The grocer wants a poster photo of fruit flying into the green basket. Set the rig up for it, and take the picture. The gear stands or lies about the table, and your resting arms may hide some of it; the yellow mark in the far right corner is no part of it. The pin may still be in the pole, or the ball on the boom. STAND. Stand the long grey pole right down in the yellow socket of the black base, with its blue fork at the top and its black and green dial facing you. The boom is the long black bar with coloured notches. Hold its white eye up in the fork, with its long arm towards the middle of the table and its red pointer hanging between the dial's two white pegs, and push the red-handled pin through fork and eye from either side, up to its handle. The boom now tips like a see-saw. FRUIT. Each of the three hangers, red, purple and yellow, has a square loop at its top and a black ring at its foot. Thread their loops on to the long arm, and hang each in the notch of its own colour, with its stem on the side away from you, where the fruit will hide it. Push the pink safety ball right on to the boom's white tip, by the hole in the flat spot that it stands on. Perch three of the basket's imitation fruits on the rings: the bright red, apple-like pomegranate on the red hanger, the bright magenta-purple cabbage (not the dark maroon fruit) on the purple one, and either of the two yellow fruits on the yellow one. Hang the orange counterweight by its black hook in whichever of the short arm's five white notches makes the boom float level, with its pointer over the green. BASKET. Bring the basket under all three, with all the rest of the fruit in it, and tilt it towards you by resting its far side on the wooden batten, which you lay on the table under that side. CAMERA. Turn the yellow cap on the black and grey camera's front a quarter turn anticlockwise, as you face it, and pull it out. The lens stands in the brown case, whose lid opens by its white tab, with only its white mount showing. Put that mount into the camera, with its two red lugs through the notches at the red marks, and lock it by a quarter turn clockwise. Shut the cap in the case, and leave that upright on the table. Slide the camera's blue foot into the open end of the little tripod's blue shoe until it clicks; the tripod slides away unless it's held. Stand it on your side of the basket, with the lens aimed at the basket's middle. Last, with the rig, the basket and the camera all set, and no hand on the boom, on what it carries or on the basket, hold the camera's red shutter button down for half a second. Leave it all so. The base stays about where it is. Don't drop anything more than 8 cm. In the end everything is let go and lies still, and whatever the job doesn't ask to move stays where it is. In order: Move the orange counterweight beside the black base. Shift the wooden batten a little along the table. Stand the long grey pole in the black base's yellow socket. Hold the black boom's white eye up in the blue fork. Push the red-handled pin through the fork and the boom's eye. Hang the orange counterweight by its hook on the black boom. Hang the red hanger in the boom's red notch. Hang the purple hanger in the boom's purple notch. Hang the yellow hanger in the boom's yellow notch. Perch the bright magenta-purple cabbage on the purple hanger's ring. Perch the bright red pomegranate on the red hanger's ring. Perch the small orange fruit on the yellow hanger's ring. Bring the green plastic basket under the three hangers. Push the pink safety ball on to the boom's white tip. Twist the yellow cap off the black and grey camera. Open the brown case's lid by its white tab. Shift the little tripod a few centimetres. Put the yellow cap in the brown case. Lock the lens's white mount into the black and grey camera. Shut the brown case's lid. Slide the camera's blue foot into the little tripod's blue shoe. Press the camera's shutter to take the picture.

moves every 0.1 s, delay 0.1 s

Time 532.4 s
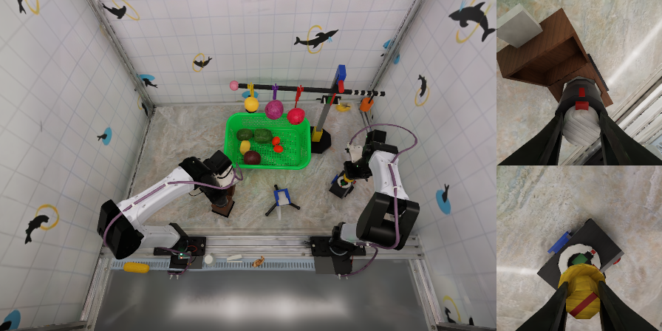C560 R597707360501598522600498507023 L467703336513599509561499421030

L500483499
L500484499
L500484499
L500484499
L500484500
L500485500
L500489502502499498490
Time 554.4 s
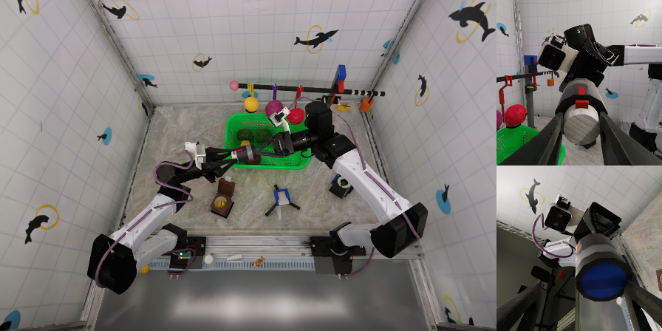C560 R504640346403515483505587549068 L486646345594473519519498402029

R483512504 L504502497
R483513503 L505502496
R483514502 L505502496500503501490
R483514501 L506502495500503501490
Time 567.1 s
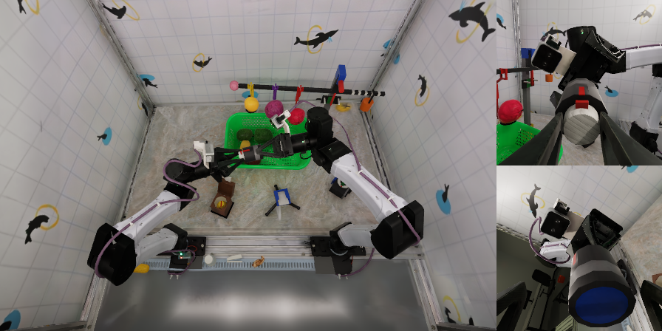C560 R505644348402511485502587549095 L491650346595475519518495402030

L504489498504501499490
L504489498504501499490
L503491499504501499490
L502495499
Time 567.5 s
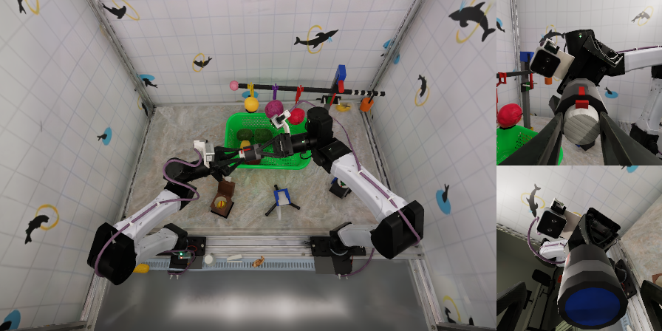C560 R505644348402511485502587549095 L492647346595474517517498402030

hold
L500498499
L500498499
hold
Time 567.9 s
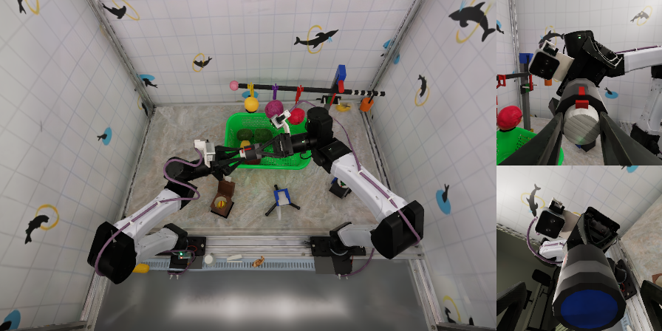C560 R505644348402511485502587549095 L492647346595474517517498401030

hold
hold
hold
hold
hold
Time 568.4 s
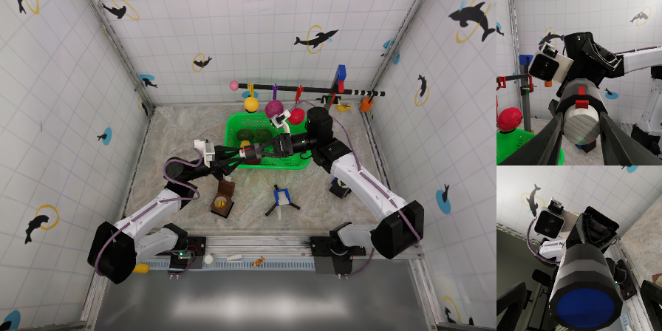C560 R505644348402511485502587549095 L492647346595473517517499401030

hold
hold
R500500500500500500460 L500499499
R500500500500500500460 L500498497
R500500500500500500460 L500498497
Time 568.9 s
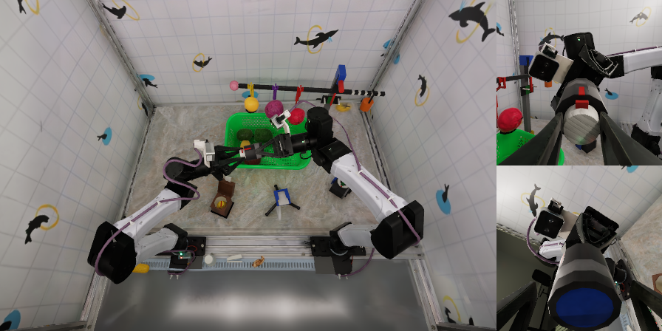C560 R505644348402511485502587549056 L492646346595473517517499401030

R500500500500500500460 L500498497
R500500500500500500460 L499499498
R500500500500500500460 L499499498
R500500500500500500460 L499499498
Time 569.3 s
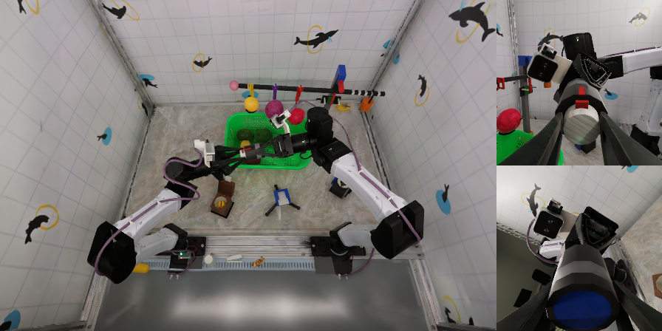C560 R505644348402511485502587549046 L492646346595473516517499401030

R500500500500500500460 L499499498
L499499498
L499499498
hold
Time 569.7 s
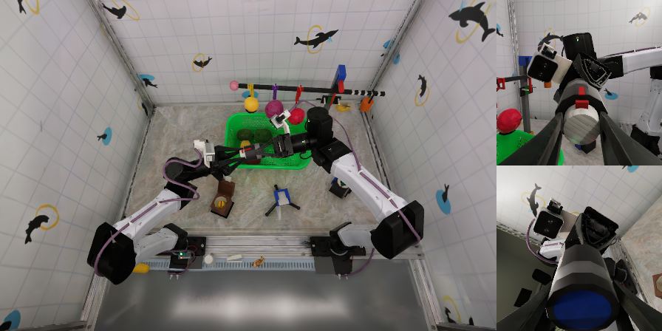C560 R505644348402511484502587549046 L492646345595473516517499401030

hold
hold
hold
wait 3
L499501500500500500518
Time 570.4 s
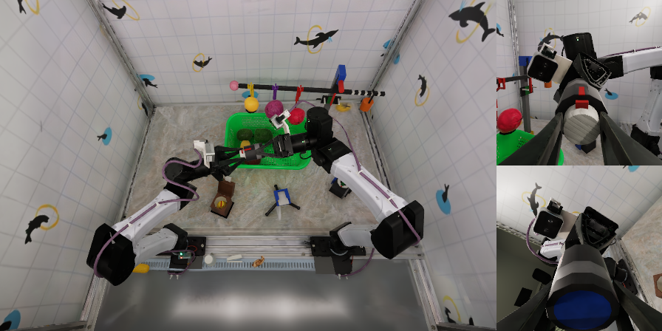C560 R505644348402511484502587549046 L492646345595473517517499402030

L498501501500500501518
L494503500499500501513
L490507500
L482513499498501502500
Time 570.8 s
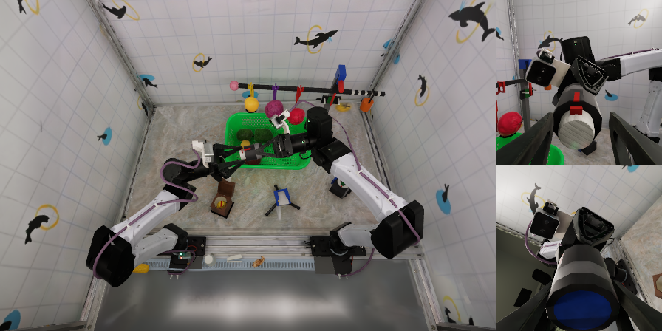C560 R505644348402511484502587549046 L491644344595472516517501402046

L476519499497501503500
R500503499500500498490 L477530499497502506500
R500505499500500497490 L482536497497504509500
R503511499503501492490 L494543499499505514500
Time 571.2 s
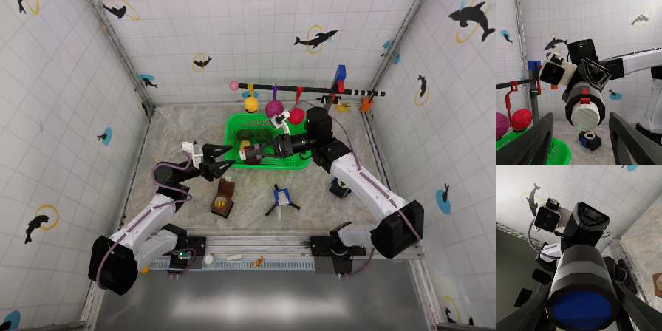C560 R505645348402512485503588548046 L484645345594473519521503402046

R506515499506502489490 L503548501501505518500
R513524498510501484490 L511555504502504524500
R518536495512500480490 L513559507503502527500
R525544495512499478490 L510554505504501528500
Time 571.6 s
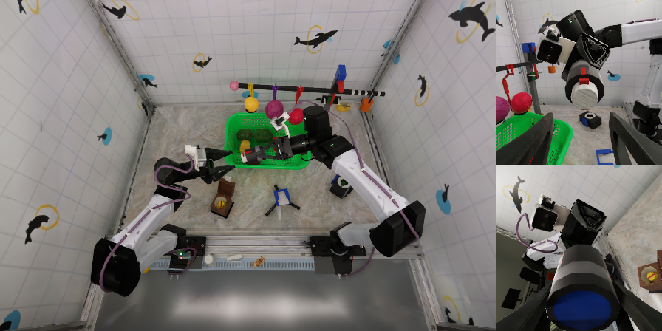C560 R506649348404523488513584553046 L483654346598486517518509402046

R530548495513498478490 L507552501504501528500
R527538495510497482490 L503546498502501523500
R528534495511495484490 L499544497501501523500
R530531496511493484490 L497542496501501523500
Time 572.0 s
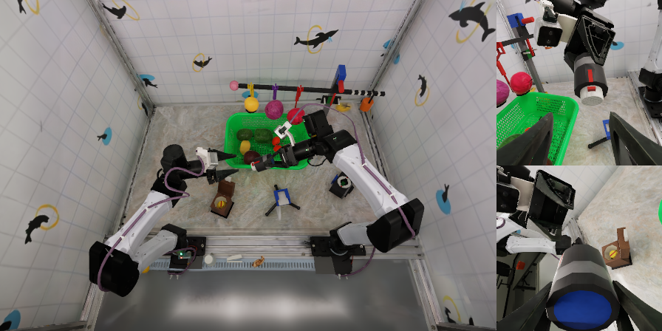C560 R514663348412546492531572562046 L485664347598510517515520403046

R529527497510494486490 L497536495501501521500
R531526498510493486490 L495535493501502521500
R533527498509492485490 L494536493500502522500
R533525499508492486490 L493532493499503521500
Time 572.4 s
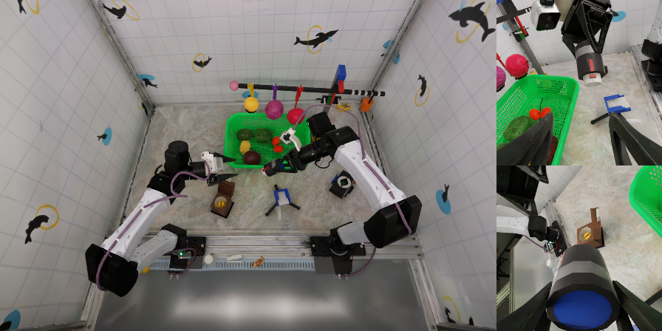C560 R522670350419559494538560570045 L484667346595524520513527404046

R535525500508492486490 L493531492498504521500
R537524500507491485490 L493533493497504522500
R537522500506491486490 L493533492497504522500
R538522500505491485490 L493532492496504522500
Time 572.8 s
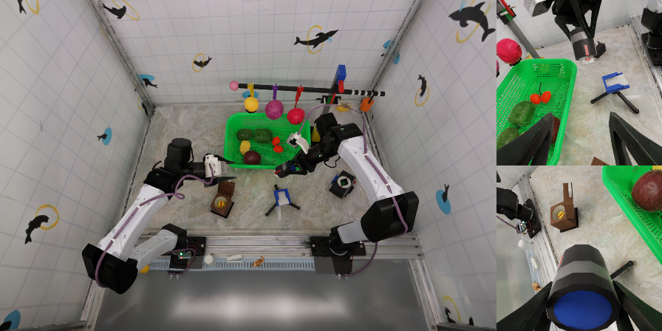C560 R534680353431573497544545578045 L482671345588543520506533406046

R540521500505491485490 L492531493496504522500
R540519500505491485490 L492530494496504521500
R542518500504490485490 L491530495495505521500
R543517500503490485490 L491529496495505522500
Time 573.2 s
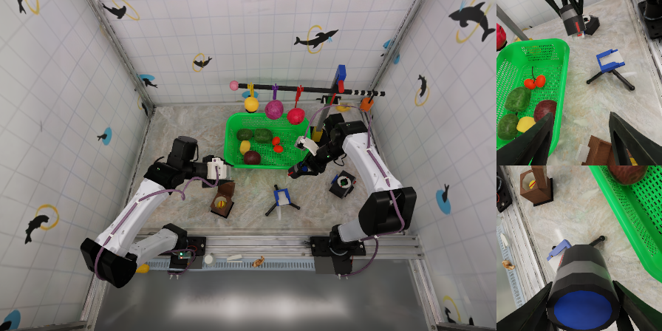C560 R546687356444583499545532584045 L480674344579558519498534406046

R543516499503490485490 L491528497495505522500
R543514498503489485490 L492528497495505522500
R544513498502489484490 L491529497494504522500
R543513497501489485490 L491529498494504521500
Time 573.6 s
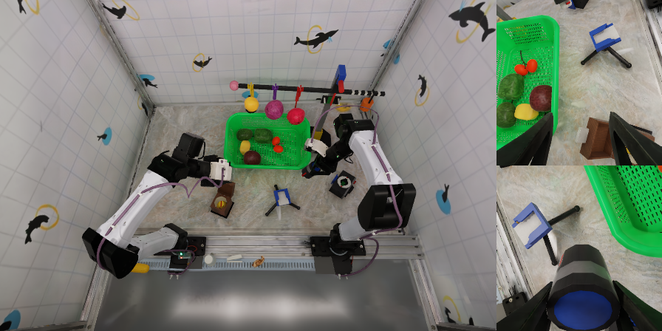C560 R558691358456590501543520588045 L479677345568571518490534406046

R544512497501489484490 L490530499494504522500
R545510496501488484490 L489529499494504522500
R543508495501489485490 L490528499494504521500
R544508495500488484490 L489528500495504522500
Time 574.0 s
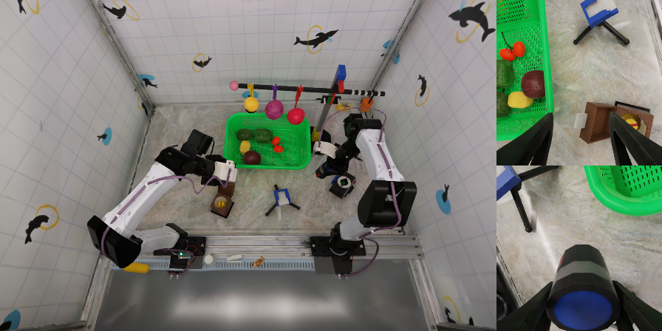C560 R573696360474596502537508593045 L477681347552584516481530407046

R544507496500488484490 L488528501495503522500
R541506497500489485490 L489527501495503522500
R528504497500492490490 L490523499494503516500
R524503497500492491490 L490523498494503516500
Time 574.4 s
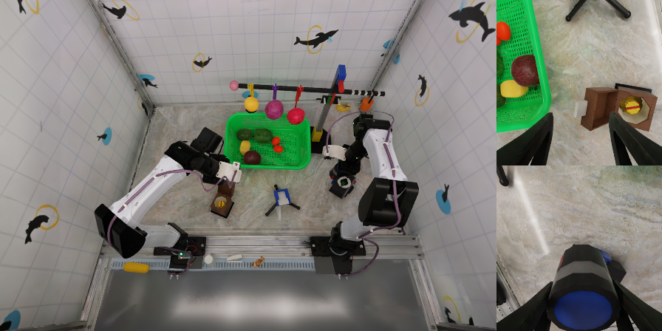C560 R584697360488599503530501596045 L476685349537591517475527407046

R521503497499493492490 L490522498494503516500
R522503496499494492490 L491522498495503517500
R520502496499495493490 L492522498494503516500
R516502496499495495490 L491520497494503514500
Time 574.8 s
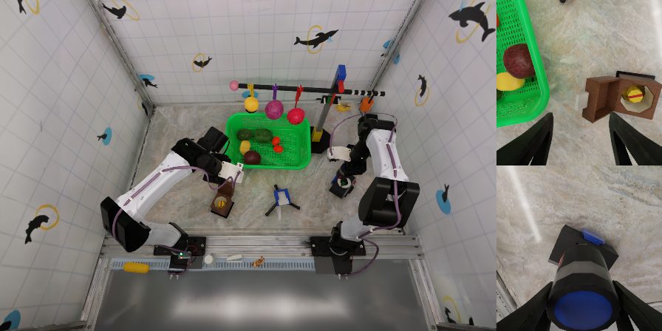C560 R590698360496600504524497597045 L475687351527595518471526408046

R513502495498496496490 L491520497494503514500
R511502495498497496490 L491520497494503514500
R510502495498497496490 L492521497494503515500
R509502495498498497490 L492520497494503514500
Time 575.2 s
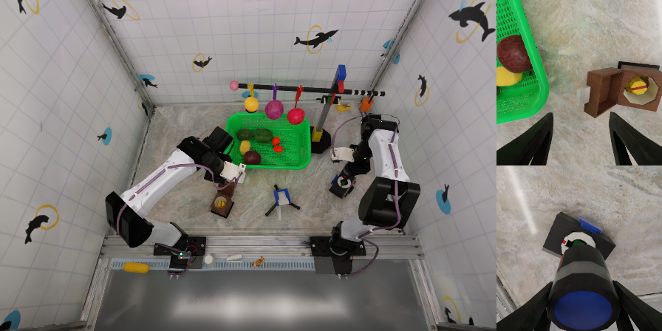C560 R593698360499600505520496598045 L474688352520596518469524408046

R507502494498498498490 L491520497494503514500
R504502494 L491519496494502514500
R502503494 L492518495494502511500
R501503493 L493516493493502509500
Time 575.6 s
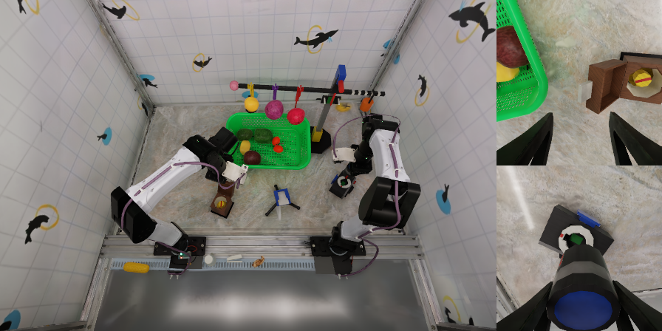C560 R595698361501600505518495598045 L473690353512597520466523409046

R501502493 L493515492493502507500
R501503493 L494515492492502507500
R500503493 L495515492492502506500
R500502493 L496513493493502505500
